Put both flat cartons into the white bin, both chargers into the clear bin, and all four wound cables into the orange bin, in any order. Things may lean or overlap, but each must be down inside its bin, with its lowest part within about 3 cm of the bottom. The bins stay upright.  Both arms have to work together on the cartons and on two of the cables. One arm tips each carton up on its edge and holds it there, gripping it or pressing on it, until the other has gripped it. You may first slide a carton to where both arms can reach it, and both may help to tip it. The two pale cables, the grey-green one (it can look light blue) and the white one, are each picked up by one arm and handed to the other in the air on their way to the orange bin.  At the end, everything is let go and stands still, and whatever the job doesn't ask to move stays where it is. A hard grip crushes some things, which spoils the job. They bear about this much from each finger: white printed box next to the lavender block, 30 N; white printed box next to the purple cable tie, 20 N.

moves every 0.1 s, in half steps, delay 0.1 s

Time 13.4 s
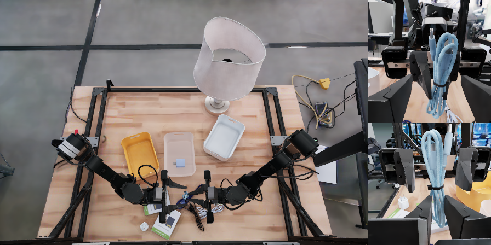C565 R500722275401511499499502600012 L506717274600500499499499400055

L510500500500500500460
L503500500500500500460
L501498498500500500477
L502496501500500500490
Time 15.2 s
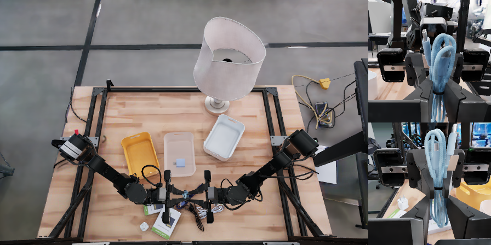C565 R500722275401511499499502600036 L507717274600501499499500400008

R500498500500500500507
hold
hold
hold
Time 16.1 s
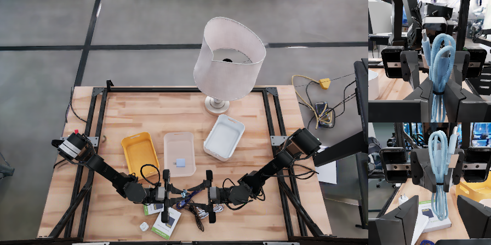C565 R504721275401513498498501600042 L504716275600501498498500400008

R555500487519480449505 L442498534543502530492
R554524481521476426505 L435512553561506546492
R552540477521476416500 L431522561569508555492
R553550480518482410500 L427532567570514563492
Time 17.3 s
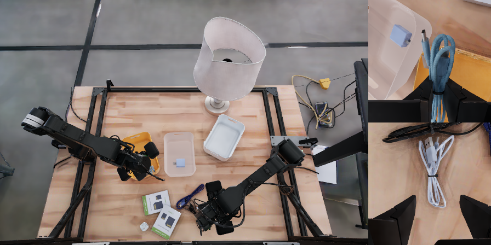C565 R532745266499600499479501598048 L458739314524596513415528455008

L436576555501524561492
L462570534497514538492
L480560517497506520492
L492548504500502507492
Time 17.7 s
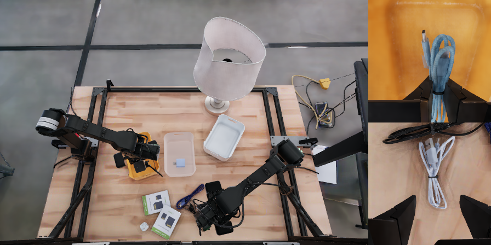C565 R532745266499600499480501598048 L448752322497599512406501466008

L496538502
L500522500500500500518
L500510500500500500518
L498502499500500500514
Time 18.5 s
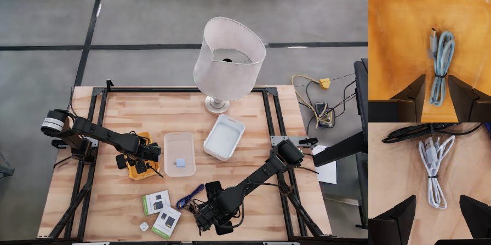C565 R532745266499600499480501598048 L448754322496599512406501466025

L498410476500496500500
L505406441497488498513
L508416410495482496513
L515444378492476494523
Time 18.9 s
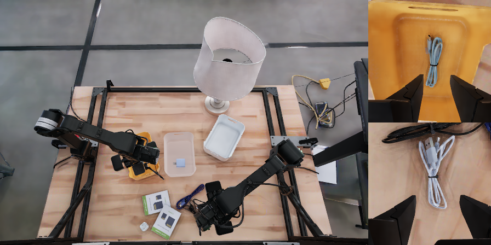C565 R532745266499600499480501598048 L450737311497599510409502459036

L516468366492474494516
L519494359491474496512
L520506357492472497505
L518522360491472498500
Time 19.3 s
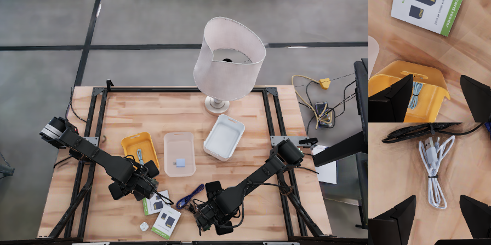C565 R532745266499600499480501598048 L453734283499600505417503444055

L519528362491474498500
L519540372492476501500
L518546380492476501500
L510540417496482502500
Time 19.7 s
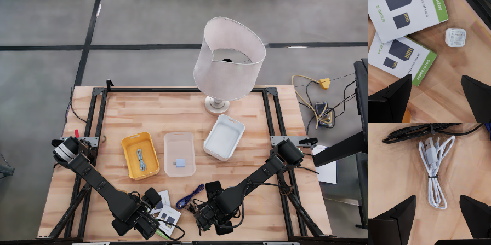C565 R532745266499600499480501598048 L457742257500600500429500430056

L507528450497490500500
L504514481
L500504493
hold
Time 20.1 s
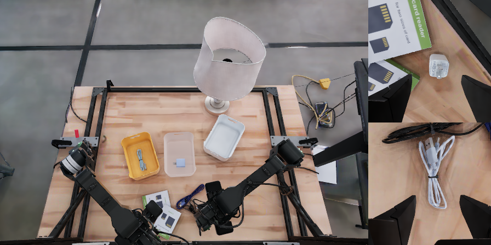C565 R532745266499600499480501598048 L458746250500600499432499427056

hold
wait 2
R501510498500494500500 L498512499500502500500
R500522497500488500500 L495522496500506500500
R498540499502486501500 L494536495500510500500
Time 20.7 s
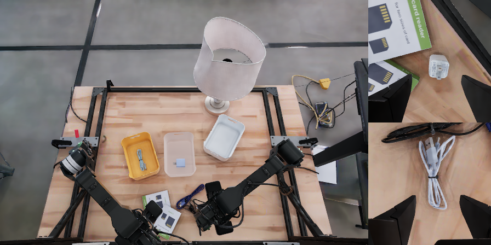C565 R532747266499600499476501597049 L458748250500600499431499428056

R498550499502484501500 L495548494500510500500
R498550499500490500500 L496550495
R498546499 L500544497
R500532500 L500530500
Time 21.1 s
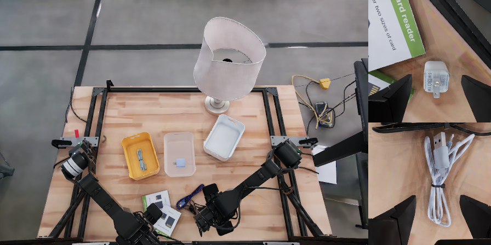C565 R532757266499600499469501595049 L457757249499600499428499431056

R500520500 L500520500
R499508502 L500508500
hold
hold
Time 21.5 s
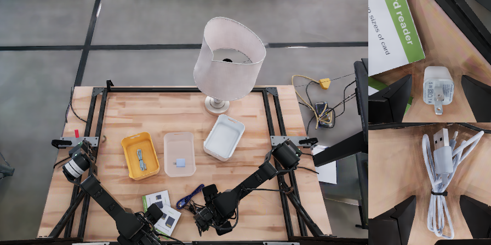C565 R532759266499600499469501595049 L457760250499600499428499431056

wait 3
L500504500
L503506500
L500510500
L498510499
L500510500
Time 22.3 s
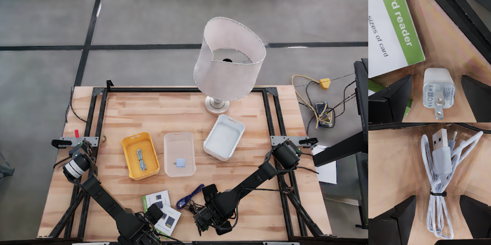C565 R532759266499600499469501595049 L457761249500600499428499431056

L499508502
L500500500
R500500500 L500500500
hold
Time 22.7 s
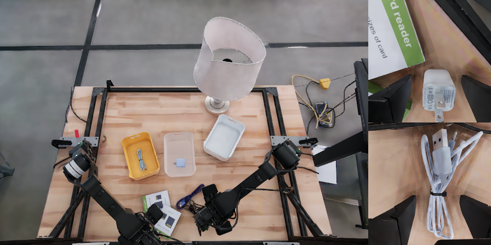C565 R532759266499600499469501595049 L457761249500600499428499431056

hold
R502502501500500500460 L500500500500500500460
R499500502500500500460 L500498500500500500460
R499500502500500500463 L500498500500500500460
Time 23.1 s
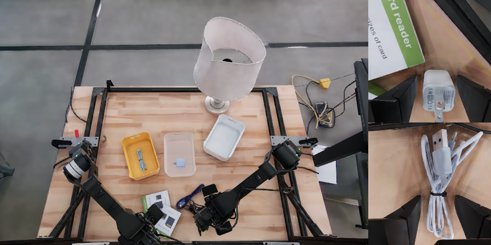C565 R532759266499600499469501595018 L457761249500600499428499431027

R498500499500500500482 L500498500500500500473
R501500498500500500490 L499500502500500500473
R501500498500500500491 L500500500500500500473
R502502501500500500491
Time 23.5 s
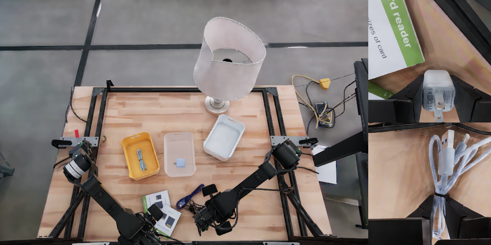C565 R531759266499600498469501595009 L457761249500600499428499431027

R499500502500500500491
hold
hold
hold
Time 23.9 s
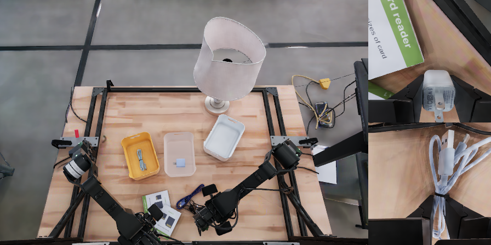C565 R532759265499600498469501595009 L457761249500600499428499431027

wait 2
R500490500 L499492502
R502482501 L499482502
R494458505495500516491 L507460518500496500490
R481434508491500536491 L515442534500490500490
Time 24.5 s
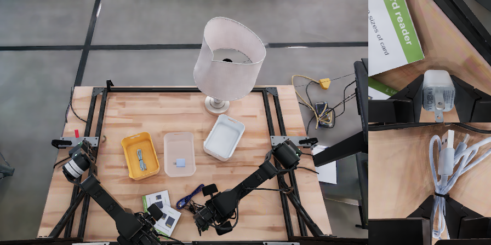C565 R532756266497600498469501595009 L457757250500600499428499430027

R462420524486500562491 L530432570500480500490
R448414536482502580491 L541434599500472500490
R433416545481508591491 L551442619500466500490
R430420550483512592491 L553448625501464498490
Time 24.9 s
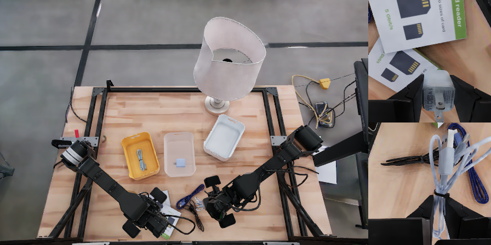C565 R522740272449585488471497596009 L465744267500600498442499419027

R427424553481520591491 L555458629501464498490
R427426553480524590491 L555462629500462500490
R434436548480526583491 L555470632500462500490
R439448541479528577491 L555474632500462500490
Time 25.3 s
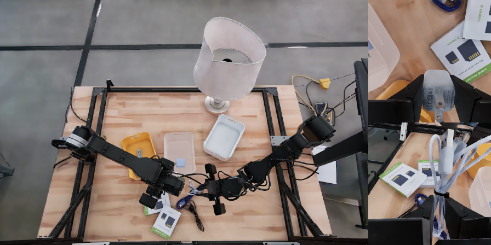C565 R506727282408537490489497599009 L477736293500600499465499406027

R459466527486522552491 L558488632500462500490
R479482514491514531491 L558498632500462500490
R492494504496506512491 L556522625501464498490
L551544619500466500490
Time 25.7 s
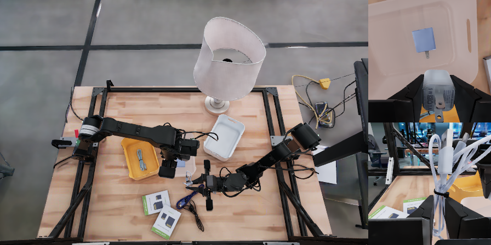C565 R500723285401511499499502600009 L489736320501600499491499400027

R498494499 L539566587500476500490
R499496502 L530576560500482500490
R499494502 L516570525500492500490
L508560513
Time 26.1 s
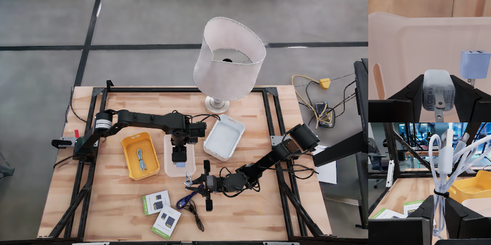C565 R500723285401511499499502600009 L495750333501600499504499400027

L503546502
L503536500
L500520500500500500514
L499510502500500500512
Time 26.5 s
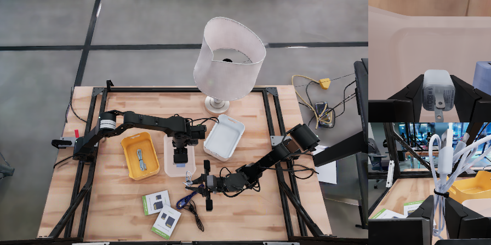C565 R500722285401511499499502600009 L495757333501600499504499400028

L499504502500500500510
hold
L500486500
L500470500
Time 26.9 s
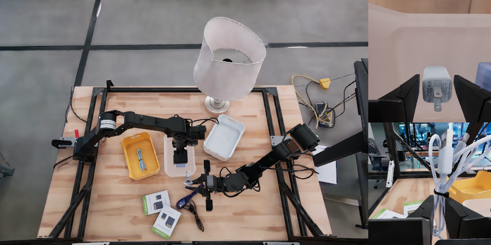C565 R500722285401511499499502600009 L495757333501600499504499400038

L499438484506504485500
L497416468513510470500
L495412441519514444500
L491416423523518427500
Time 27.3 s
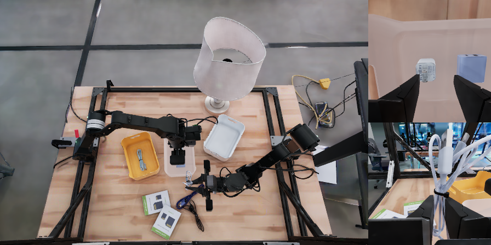C565 R500722285401511499499502600009 L495742327521598505498506400038

L492430411520516414516
L494436408513514410516
L494444405503510410512
L494446402496510409500
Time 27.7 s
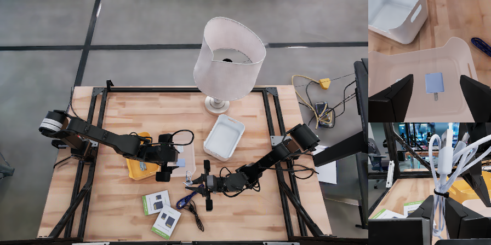C565 R500722285401511499499502600009 L494729308574566509495519402054

L498448403483506410500
L502448404475504411500
L519456422474504428500
L533466437475504443500
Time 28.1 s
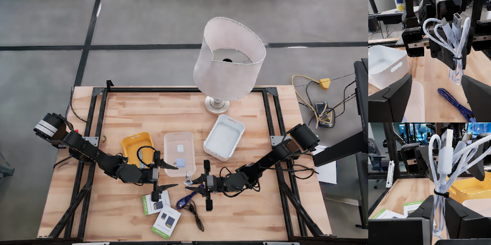C565 R500722285401511499499502600009 L496717289599512500499505400055

L548480466484502468500
L555492484492500487500
L544498498
L526500499
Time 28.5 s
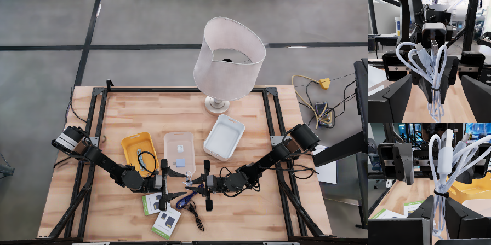C565 R500722285401511499499502600009 L506715285600499499499499400055

L513498500500500500460
L507502500500500500460
L504500498500500500460
L501500496500502500474
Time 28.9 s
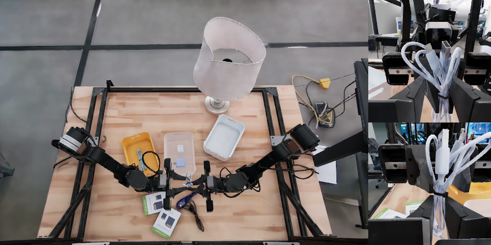C565 R500722284401511498498502600009 L507715285600500500500499400025

L501498498500502500476
L500500497500502500476
L500500497500500500476
hold
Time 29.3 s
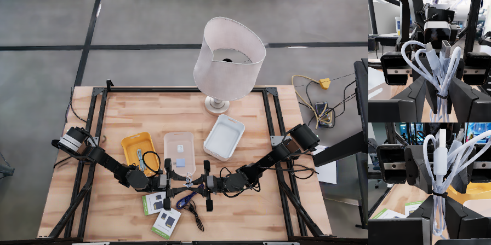C565 R500722285401511498499502600009 L507715285600500500500499400024

hold
hold
hold
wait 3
R500500500500500500535
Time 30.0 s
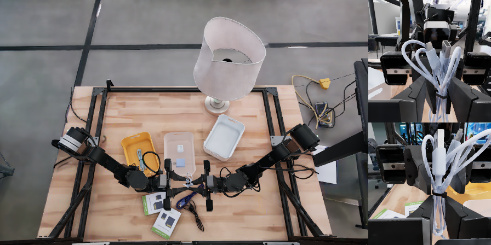C565 R500722285401511498499502600009 L507715285600500500500499400023

R500500500500500500535
R500500500500500500528
R501500496500498500509 L501500506500498500482
R501502496 L500500503500500500484
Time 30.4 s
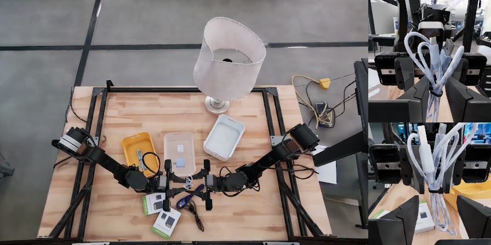C565 R499722286401511500500502600043 L507715284600500498498499400017

L500500503500500500484
L500502503500500500484
hold
R503496500
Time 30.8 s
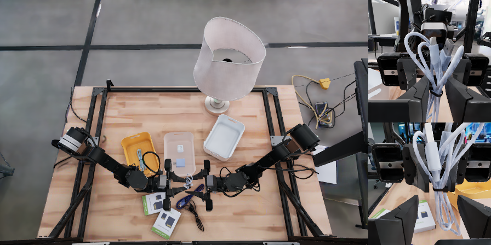C565 R500722285401511499500502600043 L507715285600499499499499400017

R507498500 L498502499
R531500499498500496500 L484498501503500502490
R555500497499498492500 L470498503505500504490
R588510486492496474512 L457498517524502518490
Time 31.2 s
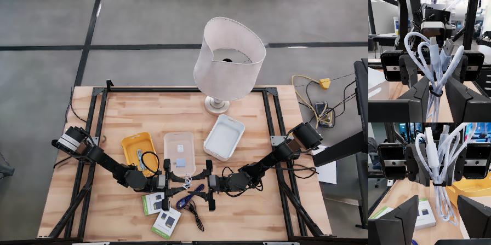C565 R506722285401514498498503600043 L505715284600501498498500400017

R611520476489496459512 L447496530543502530490
R626532463489500449508 L439510541561508546490
R630544461494502445500 L437522550568510556490
R625544457501506453500 L435532556567518563490
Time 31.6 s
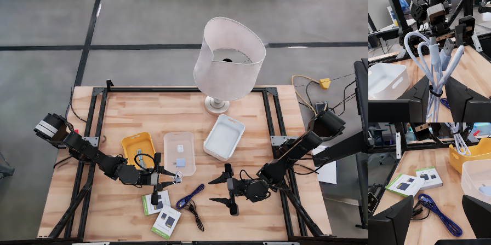C565 R530728278411545496500509600055 L493717292595530499488535407016

R621548459505510456500 L432534557562522567490
R587536468507510470500 L428544558554528571490
R557526478507510480500 L427546557547532573490
R524514491506504492500 L426554562538536576490
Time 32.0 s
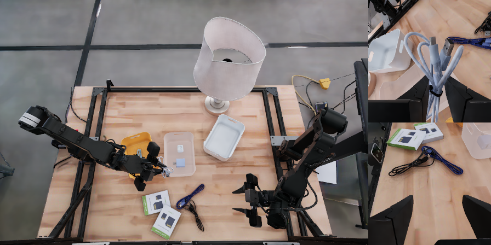C565 R549735272423564504508504600055 L478727304570572503450552431016

R507502498 L422560564529540577490
L422572564516542578490
L424578560505540576490
L439580547497532560490
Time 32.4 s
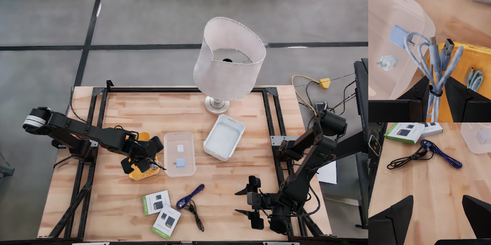C565 R550736271424565505508502600055 L461740317523597501412521456016

L456576535495524544490
L478564519496512522490
L488554509497506510490
L499538502
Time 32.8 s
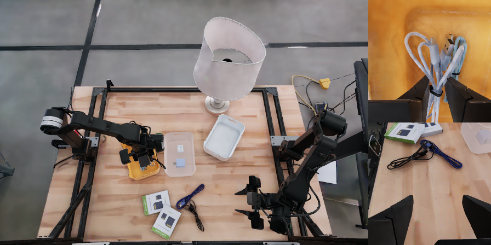C565 R550736271424565505508503600055 L454753322502600496406501466016

L502528501
L503514500500500500519
L500506500500500500519
L501498498500500500516
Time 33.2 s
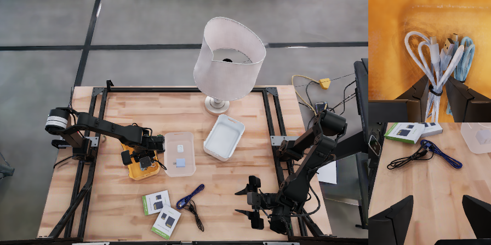C565 R550736271424565505508503600055 L454757322502600496406501466032

L502494501
L500472500
L501452498
L515422484498498496500
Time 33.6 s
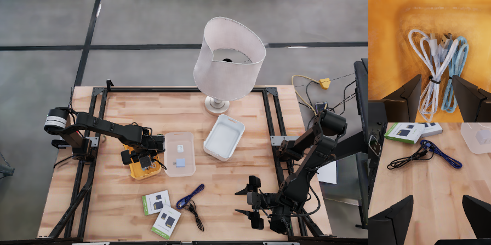C565 R550736271424565505508503600055 L454752322502600496406500467034

L529402469496496495500
L556408439493494492512
L574428418489494492512
L592460402487494490507
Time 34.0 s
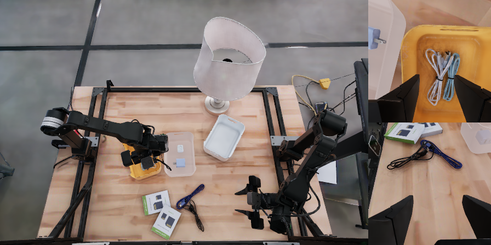C565 R550736271424565505508503600055 L465735311506599492407503464045

L596480397486494492500
L598502396486494492500
L600510395483494492500
L600520398482494494500
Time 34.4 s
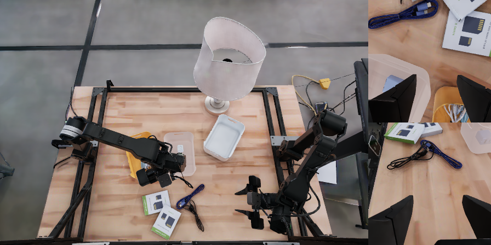C565 R550736271424565505508503600055 L484735290512598483409504459045

L597524398484494495500
L595534401484494495500
L591540406485496496500
L567538428488498499500
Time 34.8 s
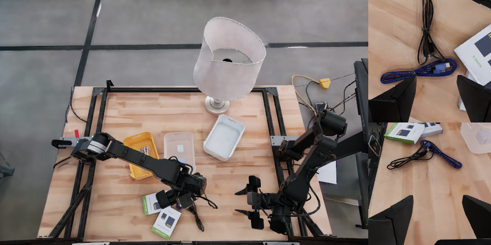C565 R550736271424565505508503600055 L503742270516595473410502456045

L547530451491498498500
L524518478
L508508493
hold
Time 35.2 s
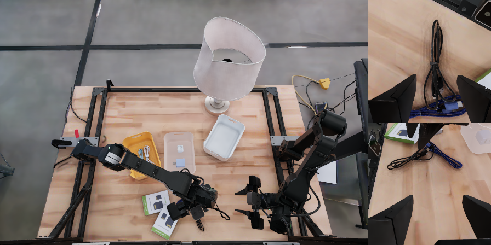C565 R550736271424565505508503600055 L509747264516594470411501455045

hold
hold
hold
L502510497492508497500
L505520494483514492500
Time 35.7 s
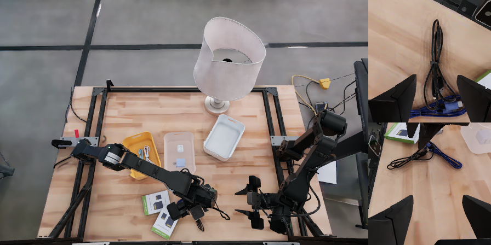C565 R550736271424565505508503600055 L509748264516593468410500455045

L508536489478520489500
L512542484477520488500
L510544480485512494500
L510540480496504499500
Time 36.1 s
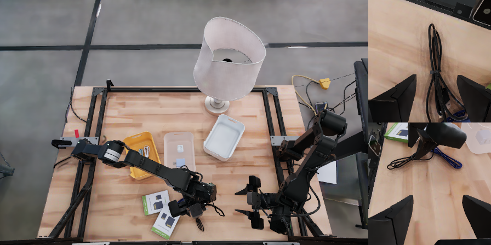C565 R550736271424565505508503600055 L510755261517586453406501467045

L506530482500500500460
L504518488500500500460
L502508497500500500467
L501502498500500500486
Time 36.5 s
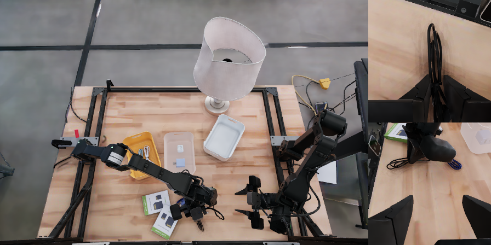C565 R550736271424565505508503600055 L511759258517586453406501467011

L499504502500500500489
L497504500502500501489
L499502502502500501489
hold
